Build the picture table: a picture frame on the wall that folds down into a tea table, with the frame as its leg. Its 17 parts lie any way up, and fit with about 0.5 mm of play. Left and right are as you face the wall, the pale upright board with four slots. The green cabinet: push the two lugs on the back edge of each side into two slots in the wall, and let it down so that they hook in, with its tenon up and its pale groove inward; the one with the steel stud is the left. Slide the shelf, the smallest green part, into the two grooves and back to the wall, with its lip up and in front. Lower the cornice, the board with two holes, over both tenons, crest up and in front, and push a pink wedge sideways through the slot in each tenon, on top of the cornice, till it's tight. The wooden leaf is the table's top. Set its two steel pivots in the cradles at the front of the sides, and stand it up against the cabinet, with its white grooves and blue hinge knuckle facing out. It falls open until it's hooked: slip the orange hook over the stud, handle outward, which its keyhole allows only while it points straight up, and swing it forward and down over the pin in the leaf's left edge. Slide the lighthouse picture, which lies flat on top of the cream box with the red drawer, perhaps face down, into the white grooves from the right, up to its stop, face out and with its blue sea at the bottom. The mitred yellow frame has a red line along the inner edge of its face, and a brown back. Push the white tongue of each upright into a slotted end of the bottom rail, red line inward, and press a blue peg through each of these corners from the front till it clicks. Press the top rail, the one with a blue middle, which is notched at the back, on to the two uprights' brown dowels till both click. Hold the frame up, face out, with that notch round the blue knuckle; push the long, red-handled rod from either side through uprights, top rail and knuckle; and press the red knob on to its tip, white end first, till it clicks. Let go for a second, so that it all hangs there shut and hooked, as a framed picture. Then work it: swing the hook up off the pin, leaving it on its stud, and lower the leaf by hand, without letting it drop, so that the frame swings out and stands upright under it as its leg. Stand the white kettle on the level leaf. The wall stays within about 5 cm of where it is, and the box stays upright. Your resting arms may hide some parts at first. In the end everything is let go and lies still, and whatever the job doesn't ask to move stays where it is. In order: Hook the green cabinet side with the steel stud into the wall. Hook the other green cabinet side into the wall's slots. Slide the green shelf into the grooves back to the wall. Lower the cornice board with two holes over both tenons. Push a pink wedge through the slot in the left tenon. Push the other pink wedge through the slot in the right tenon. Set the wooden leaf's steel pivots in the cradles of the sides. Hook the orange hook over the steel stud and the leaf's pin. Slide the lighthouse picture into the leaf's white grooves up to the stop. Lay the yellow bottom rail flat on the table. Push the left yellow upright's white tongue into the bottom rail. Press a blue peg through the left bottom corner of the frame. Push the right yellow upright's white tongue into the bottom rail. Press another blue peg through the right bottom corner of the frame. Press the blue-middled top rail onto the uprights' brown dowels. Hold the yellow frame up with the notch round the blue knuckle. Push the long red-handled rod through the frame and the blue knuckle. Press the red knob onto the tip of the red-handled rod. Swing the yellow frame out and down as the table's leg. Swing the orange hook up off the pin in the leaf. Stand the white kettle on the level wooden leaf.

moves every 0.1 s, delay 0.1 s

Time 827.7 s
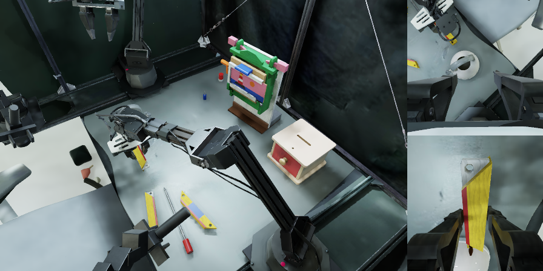C549 R443686388495598518418506443026 L418608444491588453598499481048

R519490500498478498490
R519491499498478498490
R519490498497478498490
R519491496497479499490
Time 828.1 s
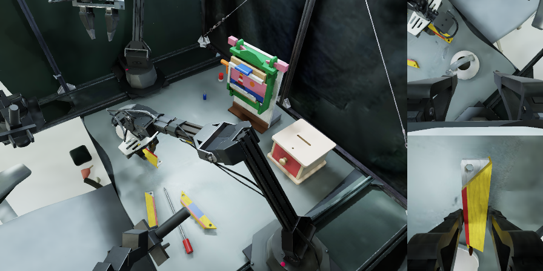C549 R451686388496599512438507422026 L418608444491588453598499481048

R520492497497479499490
R519492497497479499490
R519493496497479500490
R519493495496479500490
